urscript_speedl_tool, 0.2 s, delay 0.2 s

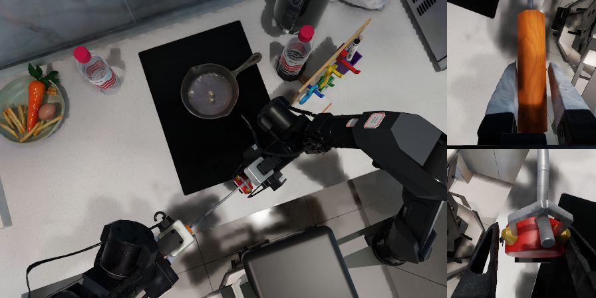R 46 769 42, -68 50 -54, -63 -1 78, 46. L -103 639 -80, 28 93 22, 63 -1 -78, 22. Camera 906, 0 99 16, 100 0 0

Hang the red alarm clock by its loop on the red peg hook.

speedl(in_tool([0.001, 0.000, -0.002, 0.00, 0.04, 0.00]), a=5) # right
rq_move(255) # right
speedl(in_tool([-0.060, -0.002, -0.007, -0.01, -0.10, 0.01]), a=5) # left
rq_move(254) # left
